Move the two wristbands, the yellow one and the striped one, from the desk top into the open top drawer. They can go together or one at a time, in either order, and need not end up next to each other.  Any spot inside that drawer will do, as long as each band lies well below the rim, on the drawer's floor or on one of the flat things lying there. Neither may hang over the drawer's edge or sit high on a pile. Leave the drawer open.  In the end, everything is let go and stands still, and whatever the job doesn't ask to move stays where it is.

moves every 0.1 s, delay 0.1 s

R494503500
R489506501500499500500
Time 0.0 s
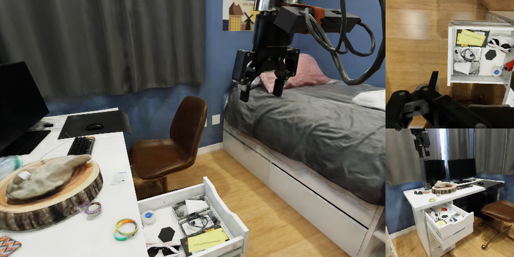C523 R537535365496599509409500459088e619466268

R475515502500497500500
R461522503500495500500
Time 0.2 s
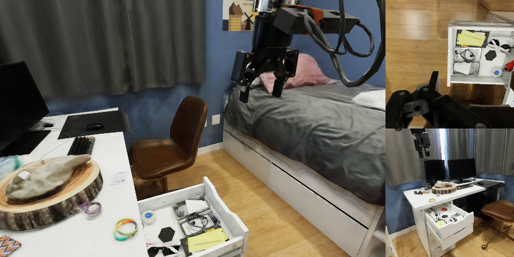C523 R537535365496600509409500459088e619466268

R444533503499493500500
R431541503498491499500
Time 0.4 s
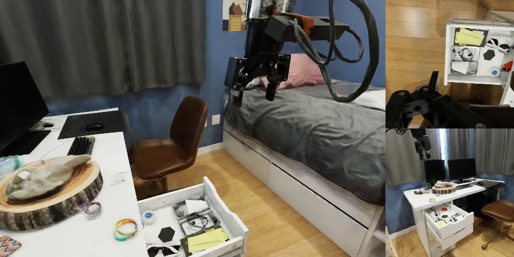C523 R532539365496599510410501456088e617465271

R422547504497490499500
R417550506496490499500
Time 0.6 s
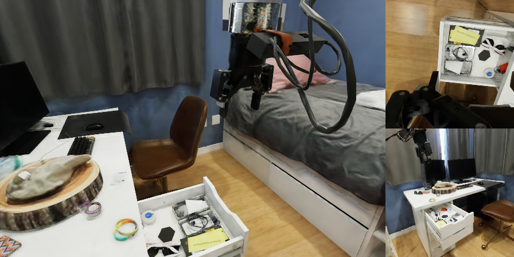C523 R524545365497599510413502451088e612462276

R417553508496489499489
R418554510496488498489
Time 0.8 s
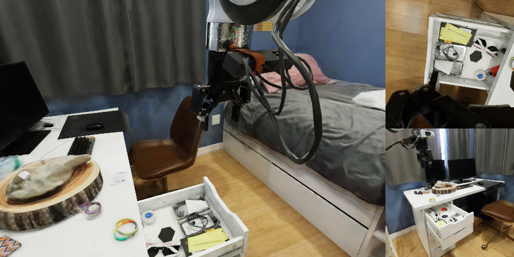C523 R513552365496600508416501446087e606460285

R419557510497487498484
R419558510497487498492
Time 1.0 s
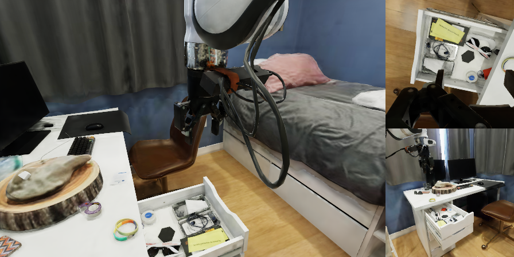C523 R502560366497600507419502441076e598459295

R419560509497486499486
R420562508496487499492
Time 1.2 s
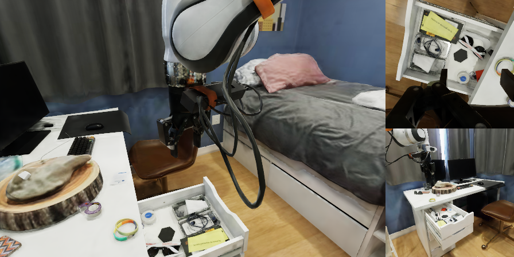C523 R492569367498600506424502435067e590460306

R421564509496487499486
R423566509497488499492
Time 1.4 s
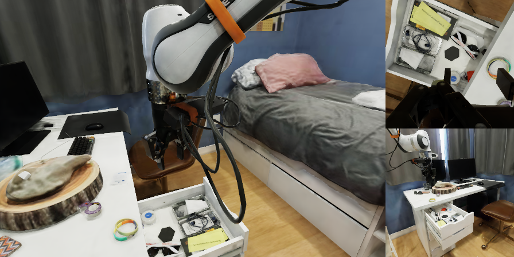C523 R482578368499600504430502429059e582464317

R426568509497489499486
R429569509498490499492
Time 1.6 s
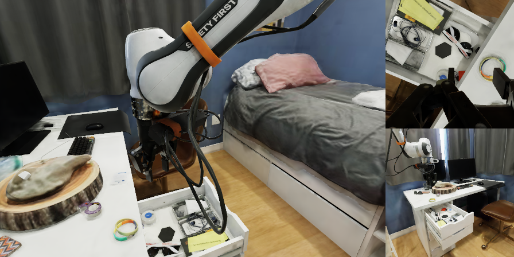C523 R472587368499600502435501424051e573470326

R437565509499491499489
R445561510499492499500
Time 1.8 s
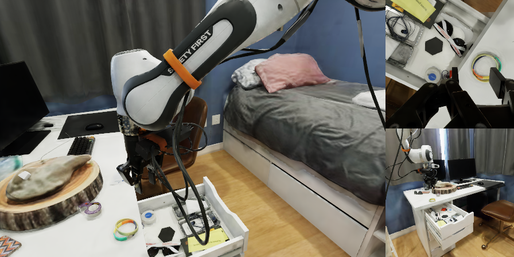C523 R464597368500600501439500420043e565477333

R456552510500494500500
R465545510500494500500
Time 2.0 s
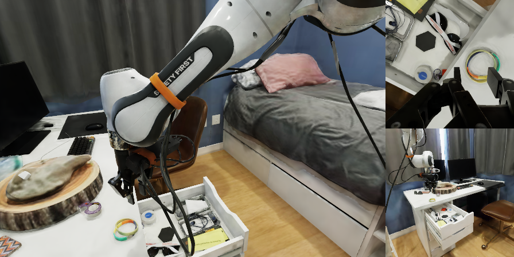C523 R457606368501600499442500418039e558485338

R475532510501496500500
R481523510502496500500
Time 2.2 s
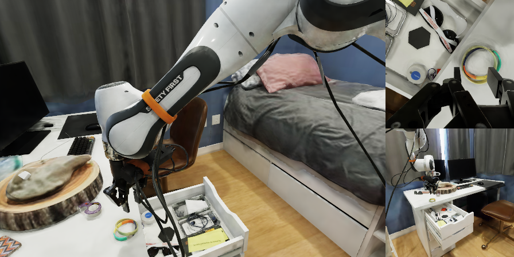C523 R453613369501600498444499417039e554491341

R487512509502497501500
R491505508502497501500
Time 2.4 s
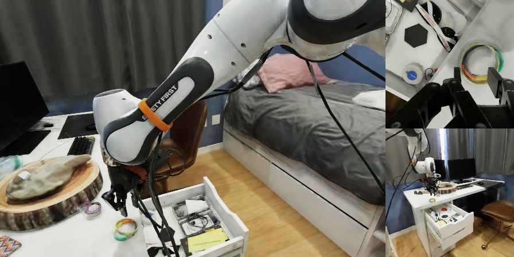C523 R451617369501600498444499417039e552495342

R494501507502498501500
R495499506503498500500
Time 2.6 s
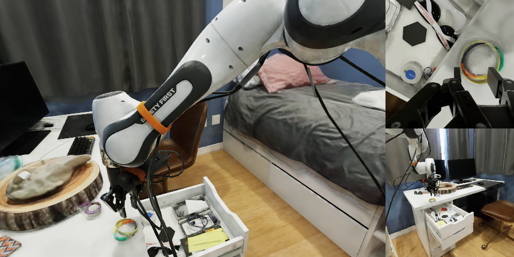C523 R450618369501600498445498417039e551496342

R496500506503498500500
R497500505502498500500
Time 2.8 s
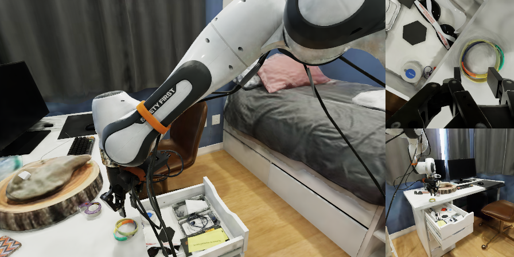C523 R450618370500600498445499417039e551496342

R498501504
R498501503
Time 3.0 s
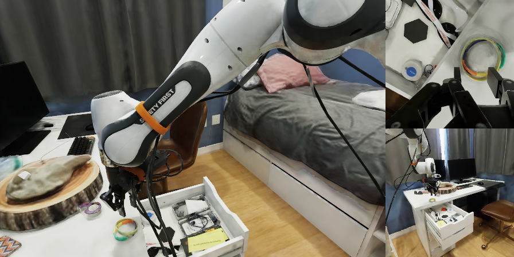C523 R449618370501600499446500416039e551496342

R499501502
hold
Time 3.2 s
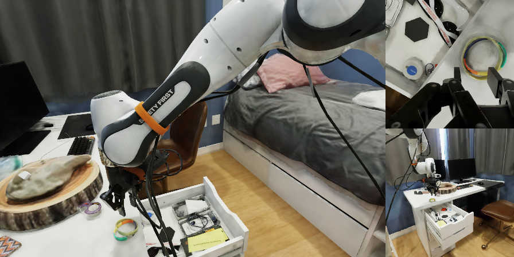C523 R449618371501600500446500416039e550496342

hold
hold
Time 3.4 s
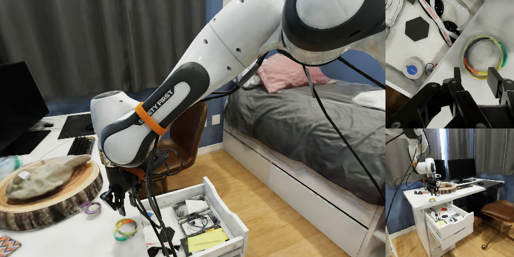C523 R449618371501600500446500416039e550496342

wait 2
R501504500
R503507500
R505517501
R507524502
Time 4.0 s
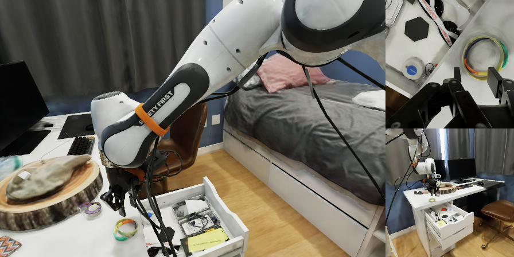C523 R449619371500600500446500416039e550497342

R507528501
R506529500
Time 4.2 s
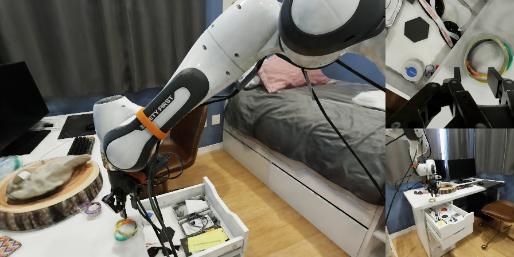C523 R450622372500600500446500416039e549498343

R505524498
R503519498
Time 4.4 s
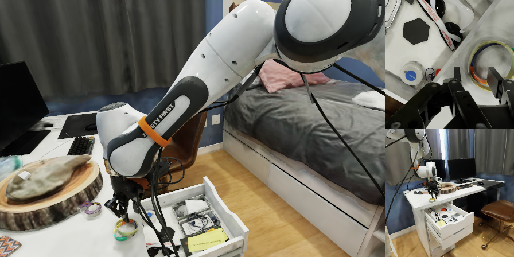C523 R450627372500600499446500416039e549500343

R502513498
R501508499
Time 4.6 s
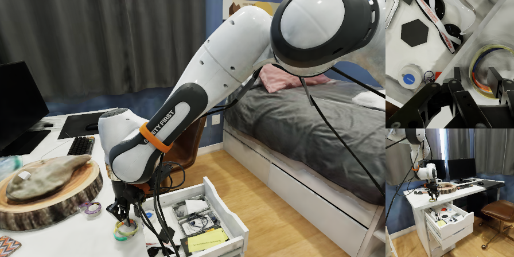C523 R451630372500600499446500416039e548502344

R501504499
hold
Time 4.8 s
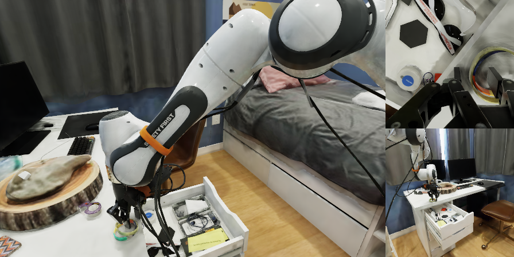C523 R451631372500600499447500415039e547503344

R501500500501501500461
R501500500501501500461
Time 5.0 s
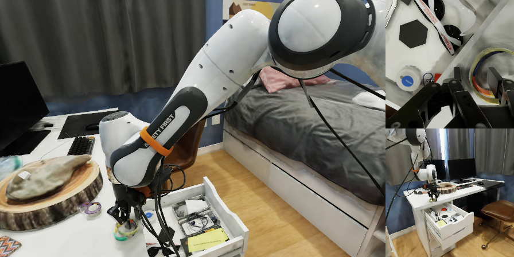C523 R451631371500600499447500415037e547503344

R501500500501501500464
R501500500501501500474
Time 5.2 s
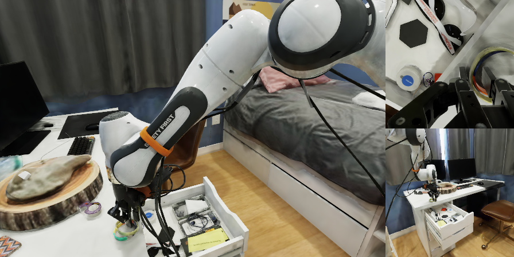C523 R451631372500600499447500415021e547503344

R501500500501501500484
R501500499500501500494
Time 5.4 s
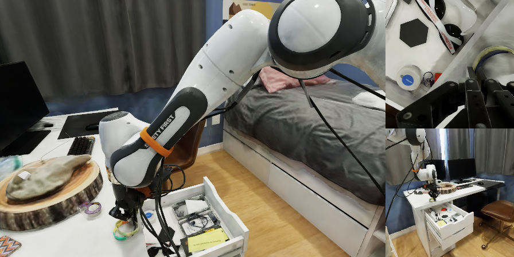C523 R451632372500600500447500415006e547503344

R501500499500501500495
R501500499500501500495
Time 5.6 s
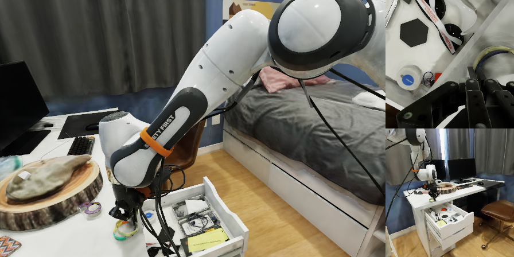C523 R451632372500600500447500415005e547503344

hold
hold
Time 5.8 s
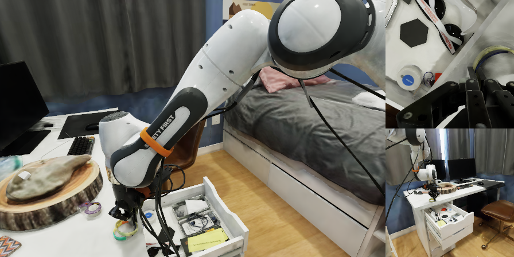C523 R451632372500600500447500415005e547503344

hold
hold
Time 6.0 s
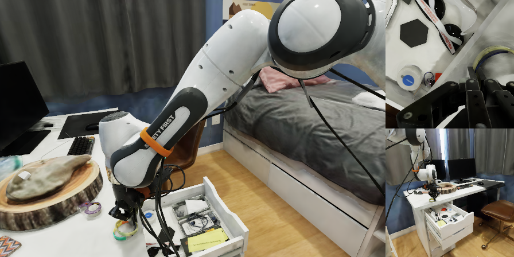C523 R451632372500600500446500416005e547503344

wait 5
R501493499
R502487500
R505472505500496500495
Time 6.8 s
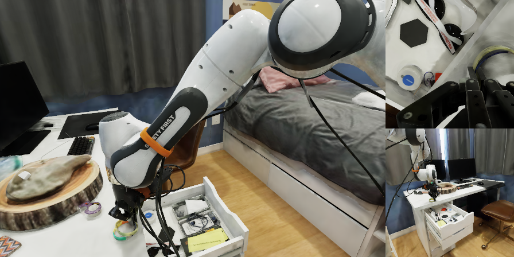C523 R451631372500600500446500416005e547502344

R508457511500492500495
R521453531499485499495
